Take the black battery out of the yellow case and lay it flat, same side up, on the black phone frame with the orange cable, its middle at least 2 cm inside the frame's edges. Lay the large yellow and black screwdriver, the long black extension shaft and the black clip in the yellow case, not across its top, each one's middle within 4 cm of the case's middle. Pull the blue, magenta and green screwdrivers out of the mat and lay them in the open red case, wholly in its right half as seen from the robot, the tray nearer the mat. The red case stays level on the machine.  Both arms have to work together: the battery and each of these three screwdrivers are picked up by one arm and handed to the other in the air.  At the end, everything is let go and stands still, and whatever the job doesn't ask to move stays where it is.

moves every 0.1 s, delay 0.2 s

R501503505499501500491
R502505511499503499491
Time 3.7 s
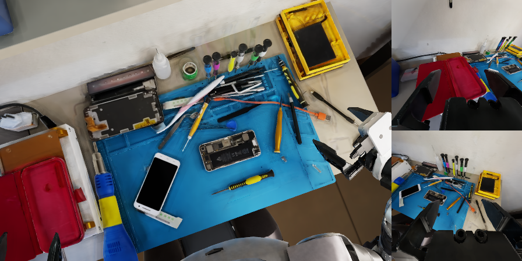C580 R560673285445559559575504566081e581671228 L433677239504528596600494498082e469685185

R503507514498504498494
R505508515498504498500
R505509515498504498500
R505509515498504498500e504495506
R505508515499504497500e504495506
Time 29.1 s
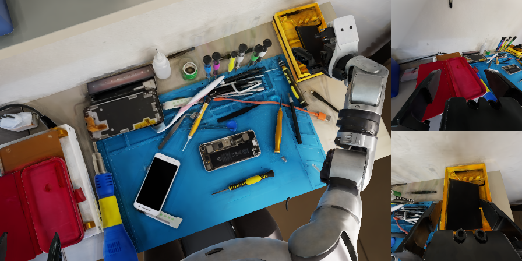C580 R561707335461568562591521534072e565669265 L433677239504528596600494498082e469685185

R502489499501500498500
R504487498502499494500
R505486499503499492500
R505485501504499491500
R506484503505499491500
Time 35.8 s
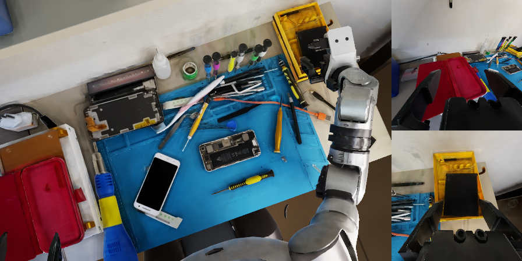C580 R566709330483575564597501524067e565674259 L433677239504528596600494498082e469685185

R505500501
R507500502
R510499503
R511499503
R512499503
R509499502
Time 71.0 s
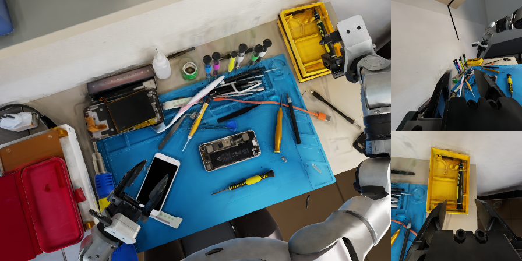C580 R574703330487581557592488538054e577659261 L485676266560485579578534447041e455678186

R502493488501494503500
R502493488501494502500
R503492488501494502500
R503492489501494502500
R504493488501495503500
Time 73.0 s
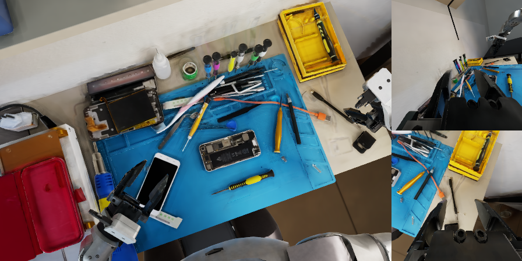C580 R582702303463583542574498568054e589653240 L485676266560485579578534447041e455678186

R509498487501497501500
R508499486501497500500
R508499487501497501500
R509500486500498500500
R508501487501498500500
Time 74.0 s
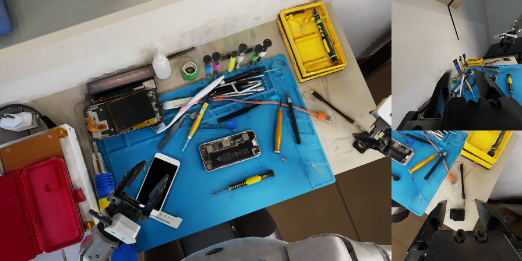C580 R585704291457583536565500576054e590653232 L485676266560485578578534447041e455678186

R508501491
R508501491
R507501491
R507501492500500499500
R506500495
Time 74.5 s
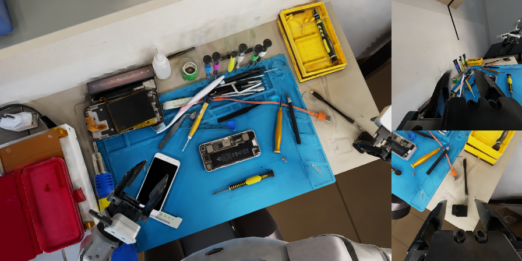C580 R587705288456583536564501577054e590653230 L485676266560485578578534447041e455678186

R506500495
R507501494
R506501493
R507500493
R506500493500501500500
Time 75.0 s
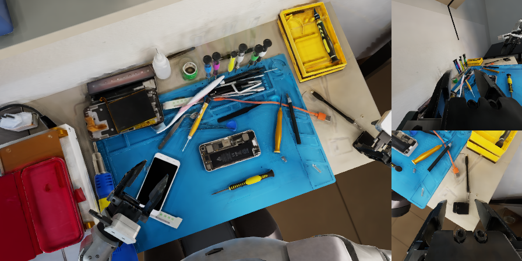C580 R587706286456583535563500578054e590653229 L485676266560485578578534447041e455678186

R506499495
R506500495
R507500494
R507500494
R507500494500501499500
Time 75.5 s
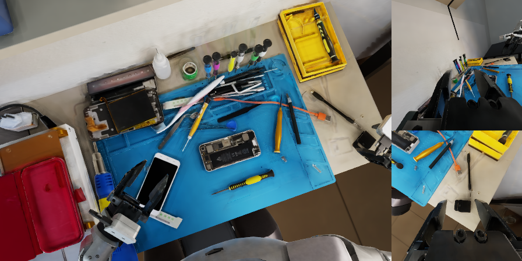C580 R588707284455582535562501578054e590654228 L485676266560485578578534447041e455678186

R507500494
R507500493
R507500493500501500500
R506500495
R506499496
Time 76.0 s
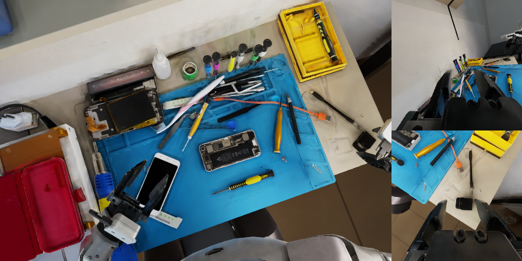C580 R588707282455582534561501579054e590654227 L485676266560485578578534447041e455678186

R505499497
R505499497
R506499497
R506499497
R504499499
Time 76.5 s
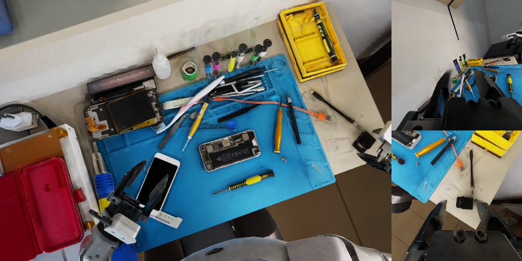C580 R589707282455582534561501579054e590654227 L485676266560485578578534447041e455678186

R502499499
hold
hold
hold
hold
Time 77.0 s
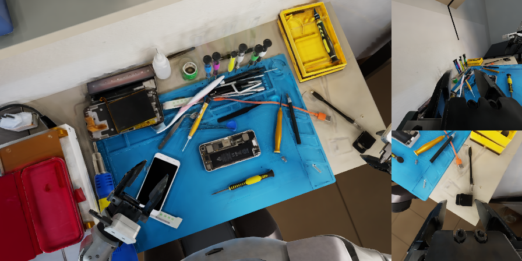C580 R590707281456583535562500578054e590654227 L485676266560485578578534447041e455678186

R501503502500504500500
R503506504499508500500
R503510506499510500500
R503513506499511501500
R501515503500507501500
R501516500499504500500
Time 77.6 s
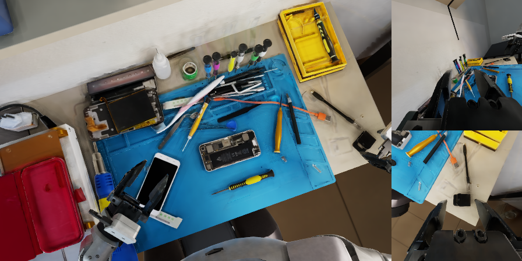C580 R591709283459583538568501573054e589655227 L485676266560485578578534447041e455678186

R501514498
R501513498
R501511498
R501510499
R501506498
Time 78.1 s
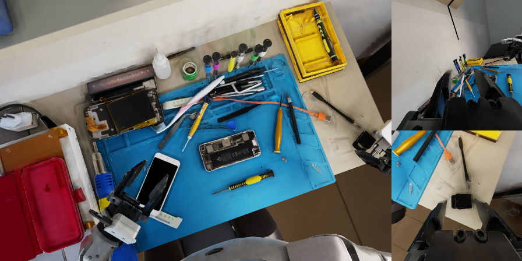C580 R591714284460582540572501569054e588658228 L485676266560485578578534447041e455678186

R501504498
R500502498500500500465
R500502499500500500465
R500502499500499500478
R500502499499500499488
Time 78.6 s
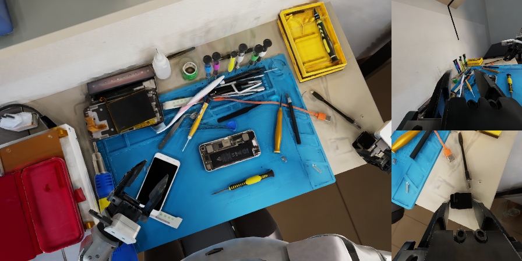C580 R591716284460582540572501569038e588659228 L485676266560485578578534447041e455678186

R500502499499500499488
R500502498499500499488
R500497498
R500492498499502500490
R500486499499503500490
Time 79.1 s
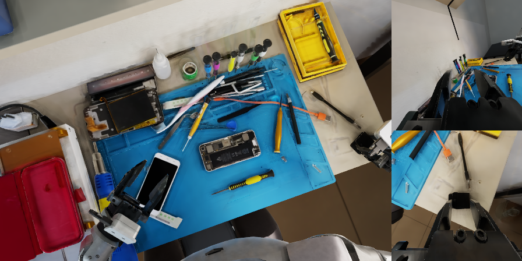C580 R591716284461582541572501569033e588659228 L485676266560485578578534447041e455678186

R500480504501504501490
R499477507503504501490
R499478507503504501490
R498478507503504501490
R498477508503504501490
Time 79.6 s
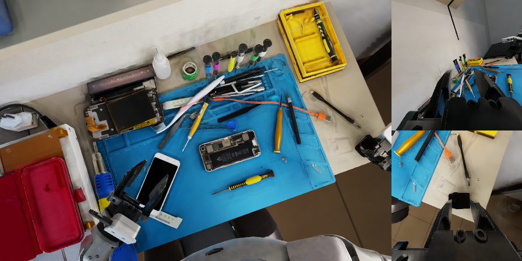C580 R592712282463584539575502566033e589655225 L485676266560485578578534447041e455678186

R496478509503504501490
R496478511503504501490
R494481514502505501490
R493484516502505501490
R491488517502505501490
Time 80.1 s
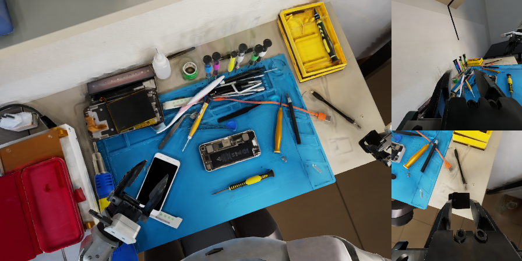C580 R591704283465584542579502561033e590651224 L485676266560485578578534447041e455678186

R491491518502504501490
R491493518502503500490
R491495517501503500490
R490497515501503501490
R490497516501504501490
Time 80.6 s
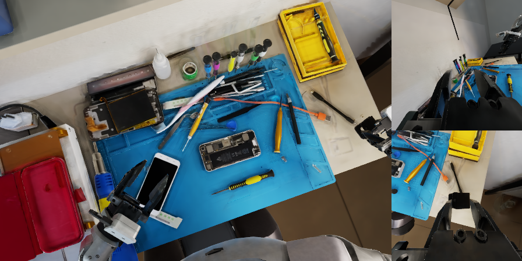C580 R588701290468583545583501556033e591651227 L485676266560485578578534447041e455678186

R490497516501503501490
R490497516500503500490
R490497515500503500490
R490497515500503501490e498508513
R490497515500503501490e497509513
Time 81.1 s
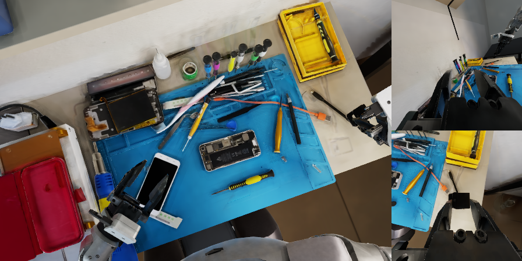C580 R584701296471584546585501552033e590652232 L485676266560485578578534447041e455678186

R492498516501503500490
R493499514500503499490
R493498515500503499490
R492498515500504500490
R491497515500504500490
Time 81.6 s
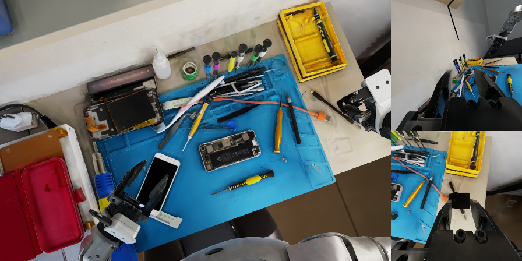C580 R579701302472583548587502549033e589655238 L485676266560485578578534447041e455678186

R491497515500503500490
R491498515500503500490
R492498515500503500490
R491497516501503501490
R491498515501503501490
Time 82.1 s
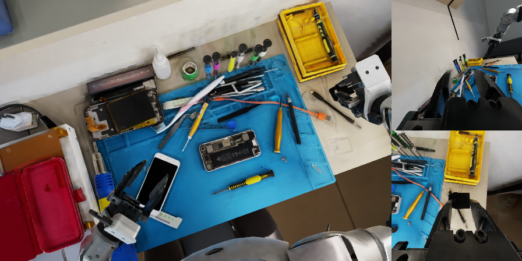C580 R576700309475584548590501544033e587657245 L485676266560485578578534447041e455678186

R491498515501503501490
R491497515500503500490
R490497516500503500490
R491497516500503500490
R491498515500503501490
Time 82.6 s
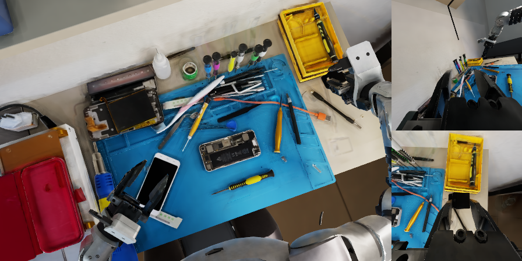C580 R572700315477584550591501540033e584658251 L485676266560485578578534447041e455678186

R492497516501504500490
R492497516501503500490
R492497516501503499490
R493496516501503499490
R494497512
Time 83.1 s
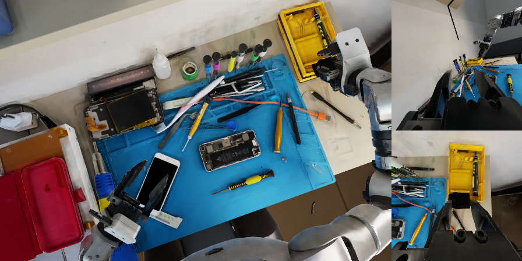C580 R567700321479584550593502536033e580659257 L485676266560485578578534447041e455678186

R496496511
R495496512502501500490
R493495514502501500490
R493495513
R495495513502501499490
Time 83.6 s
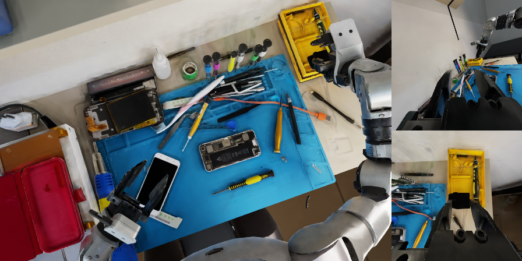C580 R565701325481585550594502533033e576660262 L485676266560485578578534447041e455678186

R495496512
R495496512
R496495509503500500490
R495494509
R494494510
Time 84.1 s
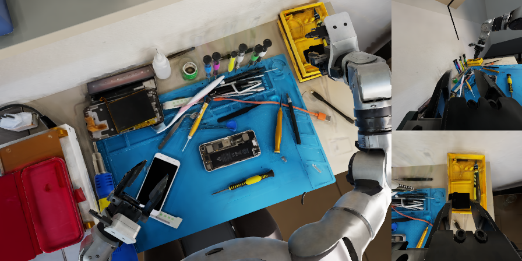C580 R564701328482585550595501531033e573659265 L485676266560485578578534447041e455678186

R495493511
R495495510502500500490
R495494509
R494495509
R495494509
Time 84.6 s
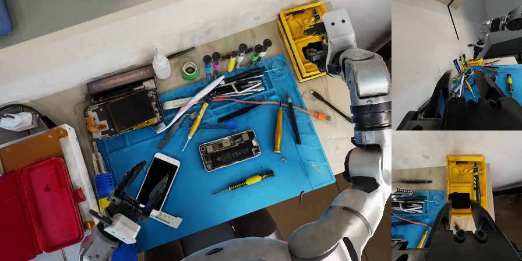C580 R563702330483585550595501530033e572659266 L485676266560485578578534447041e455678186

R495494509503499501490
R495494509503499501490
R494494510503499500490
R493494510503499500490
R495494510
